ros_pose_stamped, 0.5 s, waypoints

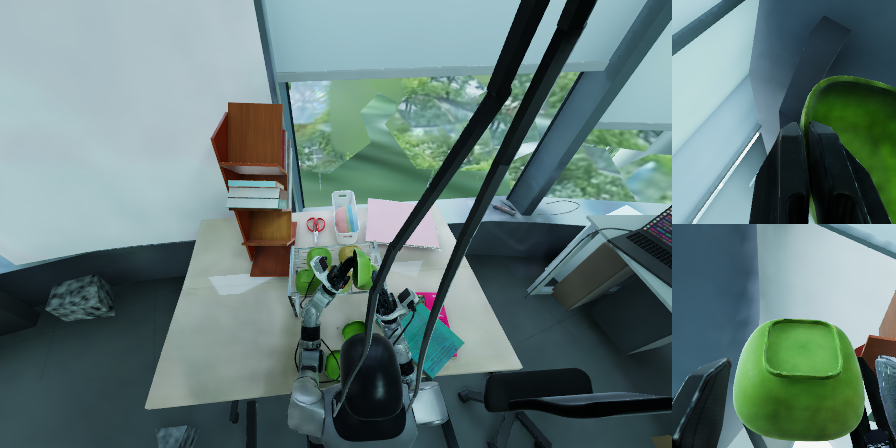R 271 -56 365, 49 26 83, 86 0 -51, 69. L 336 4 380, 25 -55 80, -81 33 49, 2. Camera -115 66 1021, 67 -3 -74, -6 -100 -1
right_pose: {position: {x: 0.2713, y: -0.0559, z: 0.3647}, orientation: {x: -0.274, y: 0.093, z: -0.652, w: 0.700}}
right_gripper: {position: 0.0688}
left_pose: {position: {x: 0.3363, y: 0.0039, z: 0.3803}, orientation: {x: 0.316, y: -0.032, z: 0.483, w: 0.816}}
left_gripper: {position: 0.0022}

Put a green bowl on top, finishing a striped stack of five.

right_pose: {position: {x: 0.2956, y: -0.0363, z: 0.4072}, orientation: {x: -0.290, y: 0.084, z: -0.627, w: 0.718}}
right_gripper: {position: 0.0689}
left_pose: {position: {x: 0.3353, y: 0.0032, z: 0.3811}, orientation: {x: 0.315, y: -0.034, z: 0.482, w: 0.817}}
left_gripper: {position: 0.0000}
